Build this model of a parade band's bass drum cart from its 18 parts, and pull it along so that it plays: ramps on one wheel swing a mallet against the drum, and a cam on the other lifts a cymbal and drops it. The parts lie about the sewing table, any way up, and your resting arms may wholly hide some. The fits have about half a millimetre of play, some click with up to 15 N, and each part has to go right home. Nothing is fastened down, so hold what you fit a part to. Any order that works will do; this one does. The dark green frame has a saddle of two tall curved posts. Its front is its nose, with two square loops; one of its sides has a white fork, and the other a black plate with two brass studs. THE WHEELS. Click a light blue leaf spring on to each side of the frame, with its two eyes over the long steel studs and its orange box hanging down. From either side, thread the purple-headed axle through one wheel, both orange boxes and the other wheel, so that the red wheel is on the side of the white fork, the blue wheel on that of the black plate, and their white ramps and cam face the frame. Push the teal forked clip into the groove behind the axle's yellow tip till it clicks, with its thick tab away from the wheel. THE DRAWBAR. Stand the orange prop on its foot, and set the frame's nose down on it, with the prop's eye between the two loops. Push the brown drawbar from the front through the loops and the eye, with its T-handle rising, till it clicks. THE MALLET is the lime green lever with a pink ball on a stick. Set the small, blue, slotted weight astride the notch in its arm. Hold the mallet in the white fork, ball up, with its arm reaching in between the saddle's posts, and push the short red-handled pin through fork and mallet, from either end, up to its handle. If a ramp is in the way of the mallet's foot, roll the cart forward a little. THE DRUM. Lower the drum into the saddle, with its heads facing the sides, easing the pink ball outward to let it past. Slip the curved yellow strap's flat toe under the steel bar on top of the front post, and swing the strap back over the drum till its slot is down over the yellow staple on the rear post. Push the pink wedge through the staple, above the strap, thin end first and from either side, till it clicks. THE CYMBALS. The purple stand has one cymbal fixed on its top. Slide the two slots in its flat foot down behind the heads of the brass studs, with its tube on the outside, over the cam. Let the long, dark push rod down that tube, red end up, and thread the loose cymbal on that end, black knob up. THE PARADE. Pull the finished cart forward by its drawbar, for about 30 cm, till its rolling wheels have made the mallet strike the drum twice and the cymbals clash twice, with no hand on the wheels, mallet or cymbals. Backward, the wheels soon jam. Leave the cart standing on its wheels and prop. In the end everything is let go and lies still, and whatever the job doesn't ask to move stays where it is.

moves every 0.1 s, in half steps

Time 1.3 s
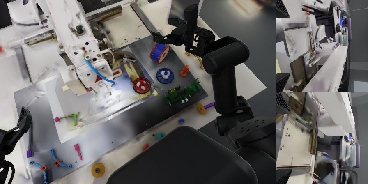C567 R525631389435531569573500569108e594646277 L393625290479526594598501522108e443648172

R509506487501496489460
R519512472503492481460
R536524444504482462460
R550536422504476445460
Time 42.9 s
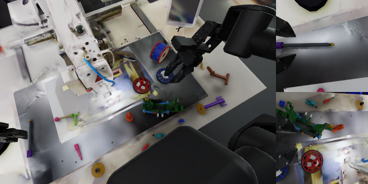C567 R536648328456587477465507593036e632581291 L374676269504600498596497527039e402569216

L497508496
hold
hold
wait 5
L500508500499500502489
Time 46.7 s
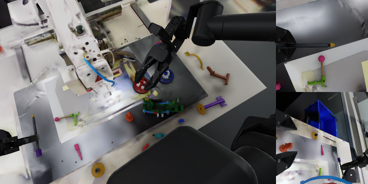C567 R502634311446546429432526569048e606570313 L395671270516591538596477514010e400578177

R420504442474482516500 L627426516573512477491
R439520444485492508500 L627426516573512477491
R453524444494496503500 L625428511573512477491
R461526441 L624430508570512478491
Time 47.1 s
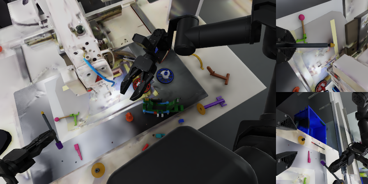C567 R490637300448536422427528562048e594574318 L420657273533556576592462489010e417600147

R463526438 L627438503568512477491
R463526438 L627438503568512477491
R465524441 L627440503567512474491
R468524445 L626438505569512475491
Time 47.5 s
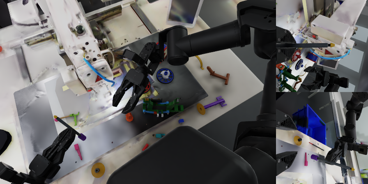C567 R482642289448536422426528562048e590576320 L445643273546508588583462460010e437616137

R475518458 L617438505567512476491e597604517
R483512468 L610440505564512477491e601608536
R492506485 L579452508548508482491
R497504492 L554468508532504487491
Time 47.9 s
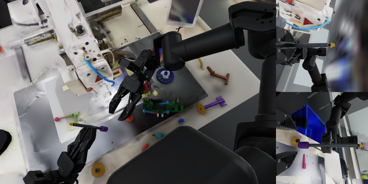C567 R480644284449536422426528561048e587577320 L463634273551471581575469442010e453632141

R498502499 L525482504516502495491
L508494502
L499496502
L499496502
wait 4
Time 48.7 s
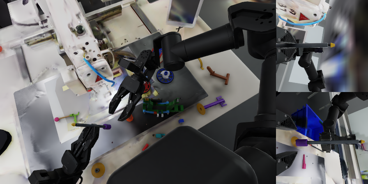C567 R480644284449536422426528561048e586577320 L466632274551464579574472439010e456636144

R496502495500500500490
R490504488499500502490
R484508478499498502493
R482512470
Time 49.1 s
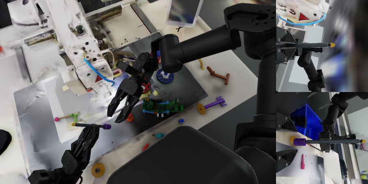C567 R478645282449535422426528561040e585578321 L466632274551464579574472439010e456636144

R481512467
R483512468
R485510472
R487510473
